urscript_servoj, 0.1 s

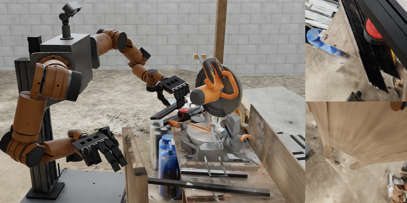R joints 75 -96 46 89 -105 -125 -67, 277 -551 166, 54 0 -84, 0 100 1, 150, tips -94 -46 167, -184 -207 115, -161 -231 111, -37 -90 43, -19 -109 35. L joints -90 -43 -68 109 -135 3 -79, 482 248 131, 0 0 -100, 97 -25 1, 37, tips -97 74 149, -105 126 146, -72 132 147, -36 90 44, -18 109 36. Camera 553 -1776 902, -9 93 -34, 99 10 0
servoj([1.3174, -1.6750, 0.8024, 1.5486, -1.8352, -2.1821, -1.1749]) # right
rq_move(0) # right
set_thumb([-0.094, -0.046, 0.167]) # right
set_index([-0.184, -0.207, 0.115]) # right
set_middle([-0.161, -0.231, 0.111]) # right
set_ring([-0.037, -0.090, 0.043]) # right
set_little([-0.019, -0.109, 0.035]) # right
servoj([-1.5677, -0.7495, -1.1935, 1.9084, -2.3573, 0.0551, -1.3709]) # left
rq_move(192) # left
set_thumb([-0.097, 0.074, 0.149]) # left
set_index([-0.105, 0.126, 0.146]) # left
set_middle([-0.072, 0.132, 0.147]) # left
set_ring([-0.036, 0.090, 0.044]) # left
set_little([-0.018, 0.109, 0.036]) # left

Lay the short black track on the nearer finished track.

set_index([-0.183, -0.206, 0.116]) # right
set_ring([-0.038, -0.091, 0.042]) # right
servoj([-1.4842, -0.7454, -1.2982, 1.9193, -2.3705, -0.0343, -1.3562]) # left
rq_move(195) # left
set_thumb([-0.097, 0.075, 0.149]) # left
set_index([-0.105, 0.126, 0.147]) # left
set_middle([-0.071, 0.132, 0.147]) # left
set_ring([-0.037, 0.091, 0.043]) # left
